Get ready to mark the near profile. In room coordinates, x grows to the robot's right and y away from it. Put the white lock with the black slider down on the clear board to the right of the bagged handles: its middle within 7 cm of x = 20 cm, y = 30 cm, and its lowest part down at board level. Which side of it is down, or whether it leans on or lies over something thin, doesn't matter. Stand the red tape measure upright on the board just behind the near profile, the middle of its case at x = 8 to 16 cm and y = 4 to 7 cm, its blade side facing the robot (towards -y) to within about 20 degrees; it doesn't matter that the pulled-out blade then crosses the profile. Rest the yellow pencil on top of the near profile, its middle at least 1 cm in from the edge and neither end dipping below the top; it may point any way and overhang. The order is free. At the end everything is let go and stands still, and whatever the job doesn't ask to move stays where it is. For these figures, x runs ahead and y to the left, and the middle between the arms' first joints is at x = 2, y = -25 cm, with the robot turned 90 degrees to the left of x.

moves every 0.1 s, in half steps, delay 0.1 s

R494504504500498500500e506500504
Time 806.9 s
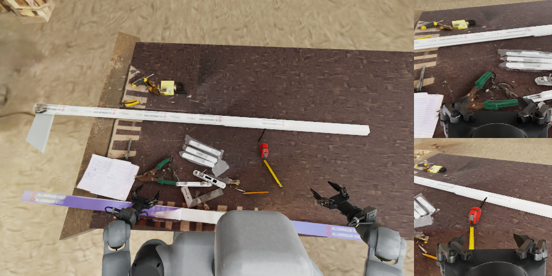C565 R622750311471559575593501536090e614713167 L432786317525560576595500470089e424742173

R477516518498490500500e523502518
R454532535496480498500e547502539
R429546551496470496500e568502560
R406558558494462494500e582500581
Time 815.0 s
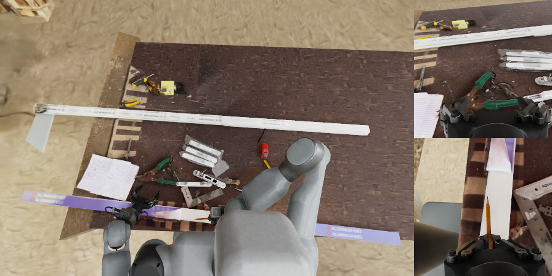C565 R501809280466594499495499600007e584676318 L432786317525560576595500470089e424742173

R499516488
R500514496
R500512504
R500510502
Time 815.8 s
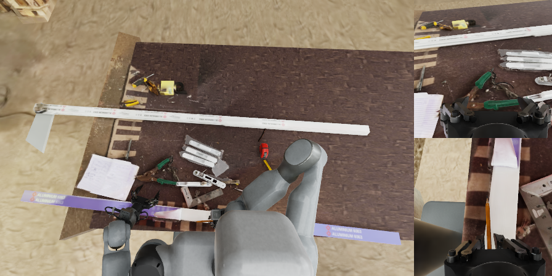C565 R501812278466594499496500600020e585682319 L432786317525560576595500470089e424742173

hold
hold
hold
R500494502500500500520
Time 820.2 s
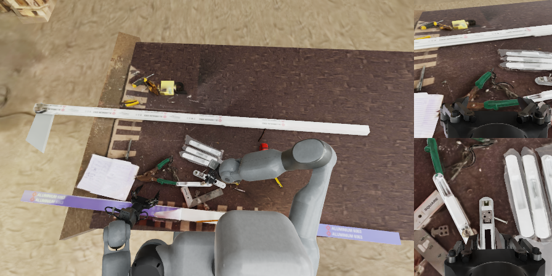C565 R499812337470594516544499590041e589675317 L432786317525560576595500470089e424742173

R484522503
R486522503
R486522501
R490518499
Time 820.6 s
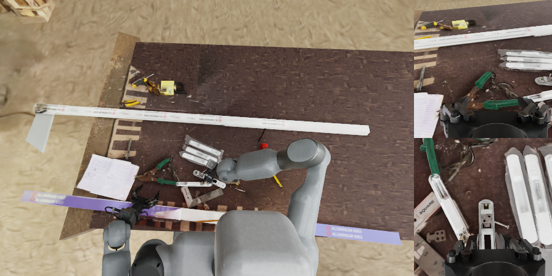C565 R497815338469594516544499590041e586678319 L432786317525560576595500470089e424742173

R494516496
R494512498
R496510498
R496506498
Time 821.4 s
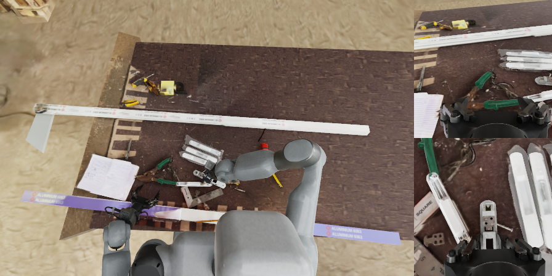C565 R496818338469594516543499590031e585682320 L432786317525560576595500470089e424742173

R500500498500498500470
R500500498500500500470
R500494498
R500488498
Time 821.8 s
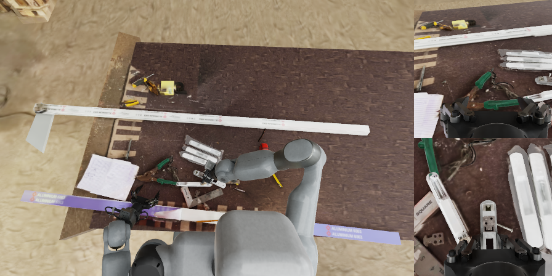C565 R496818338469594516543499590031e585682320 L432786317525560576595500470089e424742173

R498478498
R498470500
R500468502
R500468504
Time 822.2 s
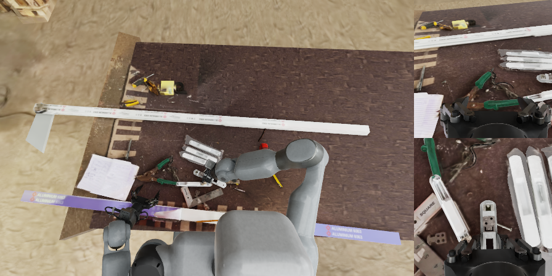C565 R496815338470594516543499590031e586680319 L432786317525560576595500470089e424742173

R500468504
R500468504
R500478502
R498490500e494484498
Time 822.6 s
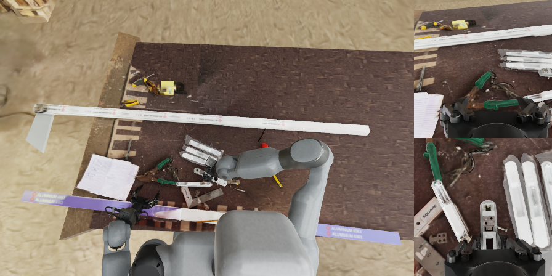C565 R497809339469594516544499590031e588676317 L432786317525560576595500470089e424742173

R498496498e492490499
hold
hold
hold
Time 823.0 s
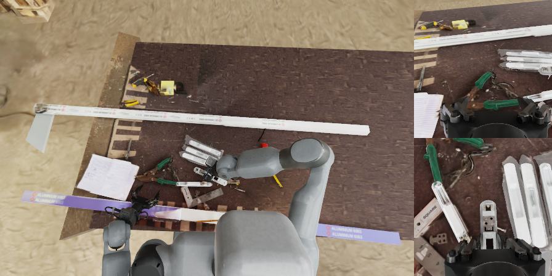C565 R496808339469594516543499590031e590675316 L432786317525560576595500470089e424742173

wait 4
R520502533500508500490e516504497
R581504609500532500490e555516484
R671508691502560500490e602530467
R747512716502574500490e625538452
R673510627500548500490e582526464
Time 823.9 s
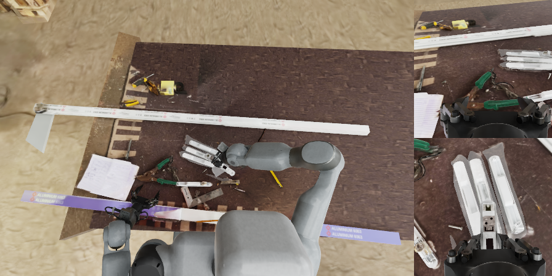C565 R517809363474594523565499576031e599677314 L432786317525560576595500470089e424742173

R664512587498542500490e568522465
R638512561498534500490e554520470
R604506549502524498490e535512480
R529504508500506500490
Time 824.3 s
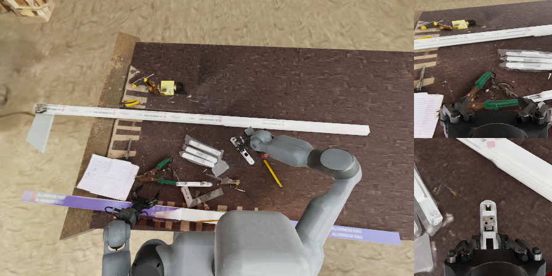C565 R548811382481594529583499556031e612682307 L432786317525560576595500470089e424742173

R504502498
R504502500
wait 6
R500510502
R500520502
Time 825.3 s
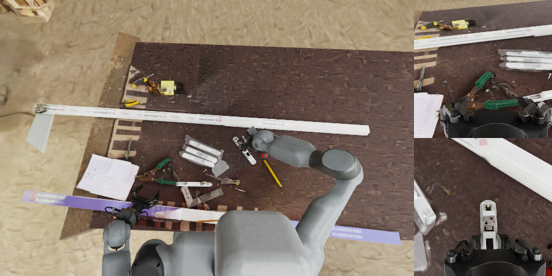C565 R550812382481594529584499555031e613682307 L432786317525560576595500470089e424742173

R500526500e475494516
R500526498e471488518
R502518500
R498512502
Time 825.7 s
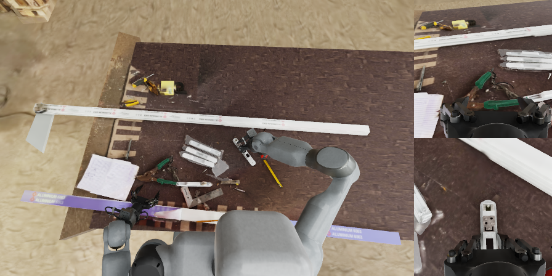C565 R550816382482594530584499554031e610682309 L432786317525560576595500470089e424742173

R496510500
R498510498e481490509
R498504498498500500516e483488509
R500498500500500498516
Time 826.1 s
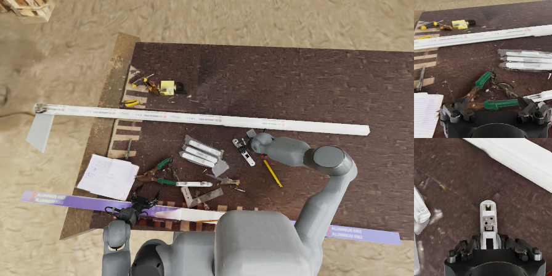C565 R550818382481594529584500554031e608682310 L432786317525560576595500470089e424742173

R498498500500500500514
R498500498
hold
hold
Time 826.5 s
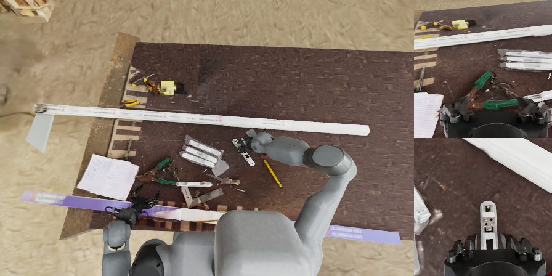C565 R550818382481594529584500554045e607681310 L432786317525560576595500470089e424742173

hold
R500494500500500500517
R500488500500500500517
R500480498500500500512
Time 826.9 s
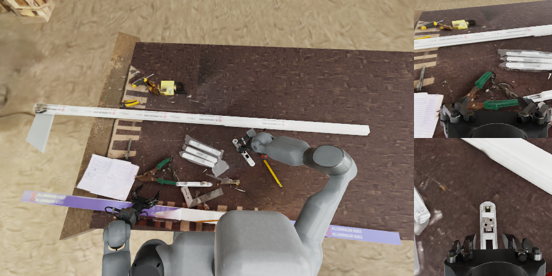C565 R550817382481594530584499554054e607680310 L432786317525560576595500470089e424742173

R502476498e490470499
R502472500e486464499
R502470500
R500470498
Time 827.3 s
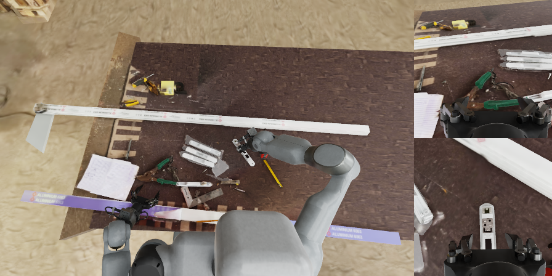C565 R550812382482594530584499554061e606675309 L432786317525560576595500470089e424742173

R502474496
R504474498e492470495
R506472498e488466495
R506470500
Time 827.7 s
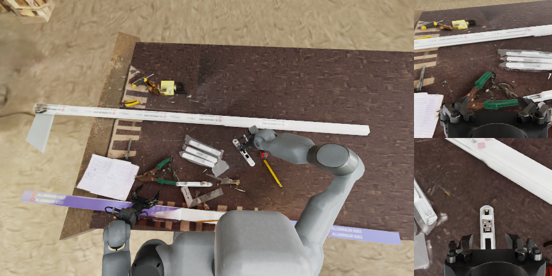C565 R551807382481594529584500554061e606671308 L432786317525560576595500470089e424742173

R504472498
R506474494
R508472495e491468491
R506482498e488474497
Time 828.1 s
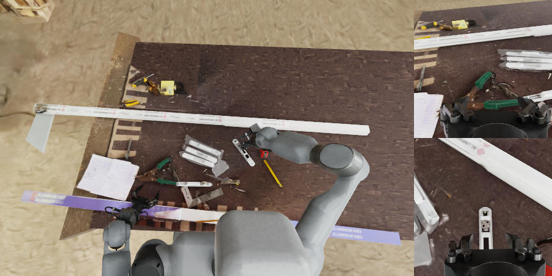C565 R552802381481594530584500554061e606666306 L432786317525560576595500470089e424742173

R502492500
hold
hold
hold
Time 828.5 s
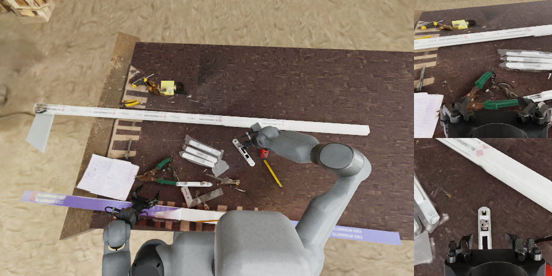C565 R553800381482594530584499554061e605663305 L432786317525560576595500470089e424742173

hold
R506500500500504500500e506502498
R528496500502516500500e529508486
R558492496502530502500e558516468
R581490485502540504500e581524451
R594488474500546504500e592530438
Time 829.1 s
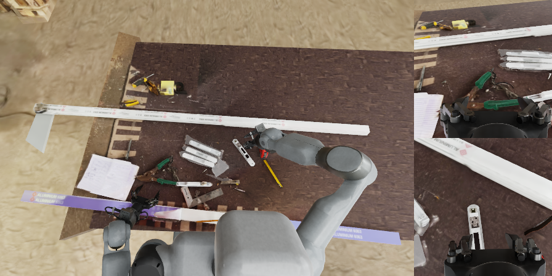C565 R561799381487593534591498541061e612665301 L432786317525560576595500470089e424742173

R594486462498548504500e590534430
R587488454498542502500e580534431
R567492455496534502500e562530440
R540494469496522502500e539520459
